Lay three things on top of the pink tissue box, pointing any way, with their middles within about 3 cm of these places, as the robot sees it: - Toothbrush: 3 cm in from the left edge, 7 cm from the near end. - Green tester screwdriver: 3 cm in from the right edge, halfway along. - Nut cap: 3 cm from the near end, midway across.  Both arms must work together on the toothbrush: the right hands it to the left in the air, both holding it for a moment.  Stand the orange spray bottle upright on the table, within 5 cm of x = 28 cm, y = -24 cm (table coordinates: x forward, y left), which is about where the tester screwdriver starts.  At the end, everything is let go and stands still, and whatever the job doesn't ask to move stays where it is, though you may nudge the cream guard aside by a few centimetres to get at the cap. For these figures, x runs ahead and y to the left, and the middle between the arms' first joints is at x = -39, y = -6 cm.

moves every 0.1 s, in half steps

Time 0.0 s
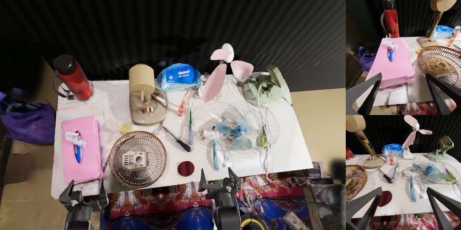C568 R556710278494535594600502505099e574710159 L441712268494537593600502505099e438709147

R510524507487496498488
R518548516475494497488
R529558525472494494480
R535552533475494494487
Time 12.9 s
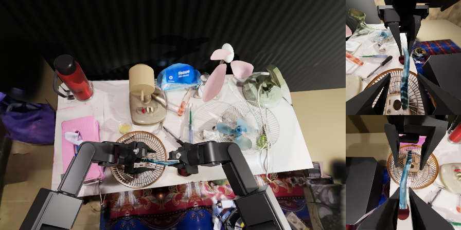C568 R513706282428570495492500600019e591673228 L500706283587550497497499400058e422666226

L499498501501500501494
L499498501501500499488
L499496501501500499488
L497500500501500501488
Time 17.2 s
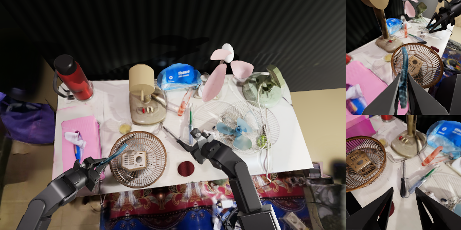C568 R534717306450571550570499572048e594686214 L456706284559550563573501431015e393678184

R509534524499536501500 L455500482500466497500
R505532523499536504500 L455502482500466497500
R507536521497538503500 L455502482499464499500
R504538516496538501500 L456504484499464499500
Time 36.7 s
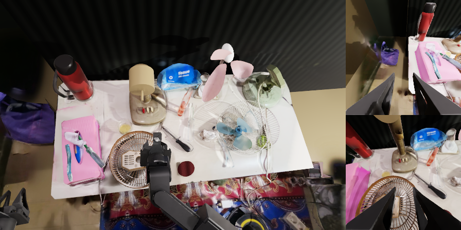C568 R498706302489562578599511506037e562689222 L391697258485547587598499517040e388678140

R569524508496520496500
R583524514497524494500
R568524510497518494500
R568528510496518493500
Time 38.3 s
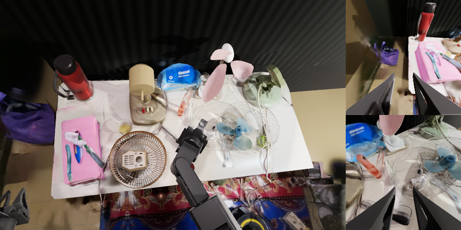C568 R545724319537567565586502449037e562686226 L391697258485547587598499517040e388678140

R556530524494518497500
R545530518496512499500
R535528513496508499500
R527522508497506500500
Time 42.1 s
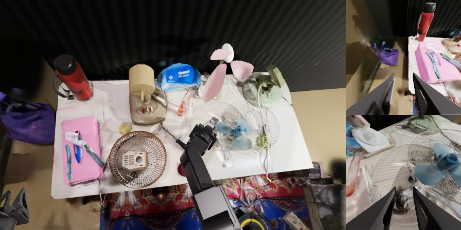C568 R558735324543567560582499442037e560682230 L391697258485547587598499517040e388678140

R531504492
R543510489
R546522487
R538524491
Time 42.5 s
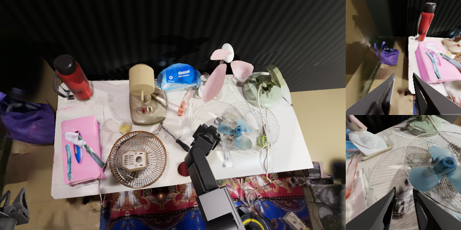C568 R562735325542567561582501443037e563683229 L391697258485547587598499517040e388678140

R530522502
R528524506
R525518503496504499500
R520500512
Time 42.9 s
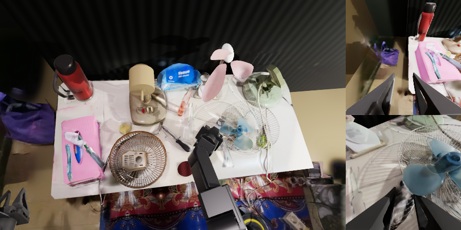C568 R566740325543568560582499442037e564681230 L391697258485547587598499517040e388678140

R515500516
R514506512
R508506506
R506508506
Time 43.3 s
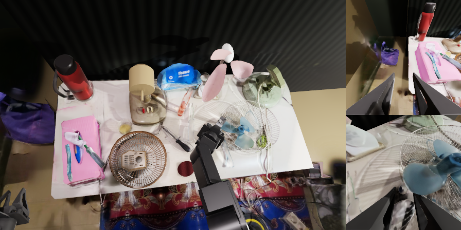C568 R568741327543567560582499442037e563678233 L391697258485547587598499517040e388678140

R506508509
R508506509
R507504504
R504502499
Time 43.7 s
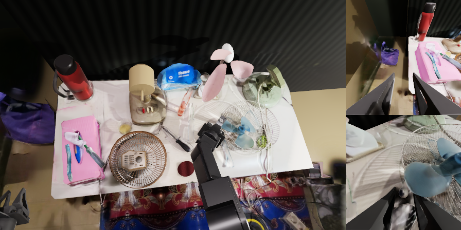C568 R568742328543567560582499442037e562675235 L391697258485547587598499517040e388678140

hold
hold
R501500501500500500495
R501500501500500500495
R501502499499502501491
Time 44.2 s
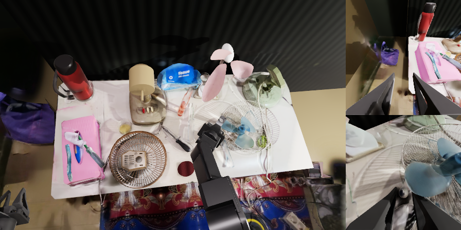C568 R568742328543567560582499442032e562675235 L391697258485547587598499517040e388678140

R504500499499502501491
R503500500500500500491
R504498501500500500491
R503500500500500500491
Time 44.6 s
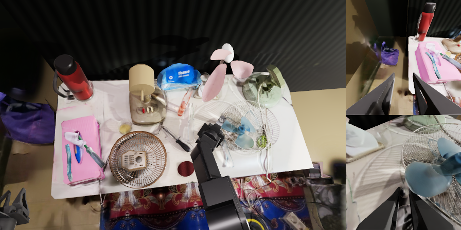C568 R568742328543567560581499442020e562675235 L391697258485547587598499517040e388678140

R504498501501500499491
R504500499500502500495
R504500499500500500495
R492480497500498500495
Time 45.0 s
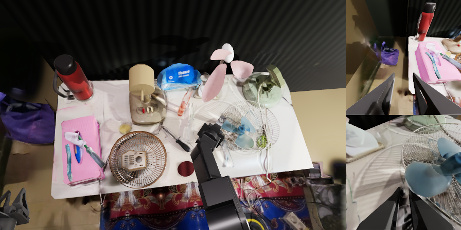C568 R568741328543569559581500441019e562676235 L391697258485547587598499517040e388678140

R485460493500498500505
R468438490506486497500
R471432475506480497500
R461424463511472497500
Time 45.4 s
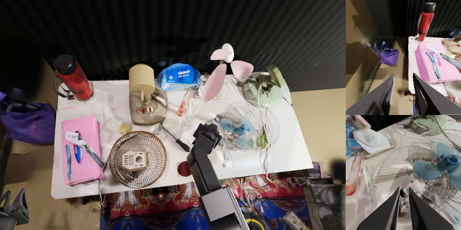C568 R560731324537571561586500448019e567683228 L391697258485547587598499517040e388678140

R444418457513468499500
R431432458511468500500
R434448463508472500500
R441462462506474500500
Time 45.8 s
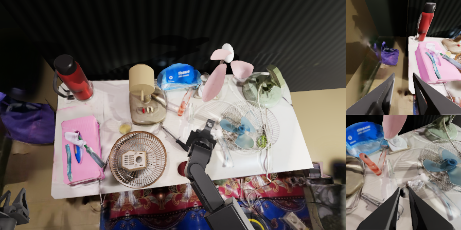C568 R547720316522569569594504466019e574688221 L391697258485547587598499517040e388678140

R471480473506484497500
R472490471504486496500
R458492465501482499500
R441490459503478500500
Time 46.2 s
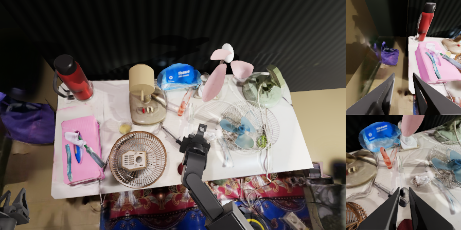C568 R538716311513568572597505477019e576689219 L391697258485547587598499517040e388678140

R461492471503484497500e499516479
R461492471503484497500
R451494464501482501500
R434490458501478501500
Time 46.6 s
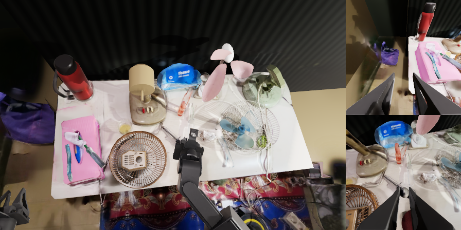C568 R529714306505567574599505488019e576691216 L391697258485547587598499517040e388678140

R450494468503484500500
R448492469503484500500
R440494461501480499500
R429490455503476500500
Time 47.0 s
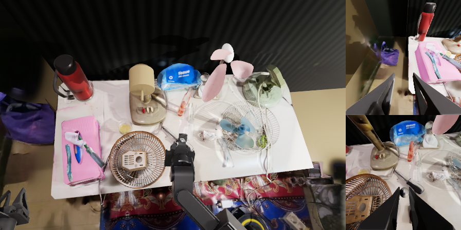C568 R519712301496566575600506500019e574692216 L391697258485547587598499517040e388678140

R447496465501484501500
R450494468501484501500
R441494465501480501500
R429492458501476501500
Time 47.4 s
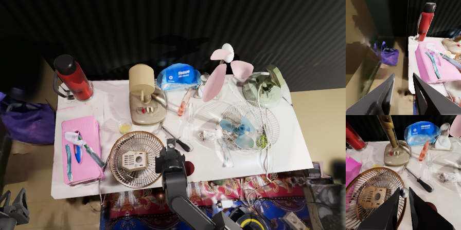C568 R508710296486565575599507513019e572693215 L391697258485547587598499517040e388678140

R447498465501484501500
R448498469501484501500e480512488
R440500469500480500500
R427496465501478501500
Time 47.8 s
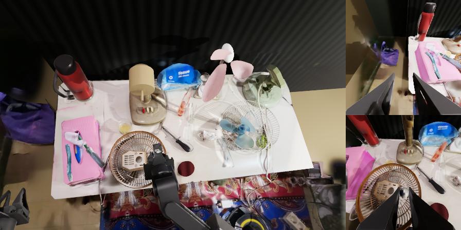C568 R497709291476565572596508525019e569694215 L391697258485547587598499517040e388678140

R450496474501486501500
R448496478501486501500
R438496479501480501500
R421496473501476501500
